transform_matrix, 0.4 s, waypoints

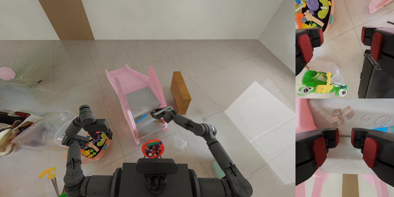R 731 -18 401, 52 34 -79, -55 83 -1, 53. L 384 441 520, 1 2 -100, 1 -100 -2, 106. Camera -65 25 1623, 63 2 -77, 2 -100 -1
right matrix: -0.654 -0.553 0.516 0.731 -0.439 0.833 0.336 -0.018 -0.616 -0.007 -0.788 0.401; gripper: 0.053
left matrix: 1.000 0.007 0.010 0.384 0.007 -1.000 0.015 0.441 0.010 -0.015 -1.000 0.520; gripper: 0.106

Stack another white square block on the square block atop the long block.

right matrix: -0.654 -0.558 0.511 0.723 -0.436 0.830 0.349 -0.021 -0.619 0.005 -0.786 0.428; gripper: 0.106
left matrix: 1.000 0.007 0.010 0.385 0.007 -1.000 0.015 0.440 0.011 -0.014 -1.000 0.521
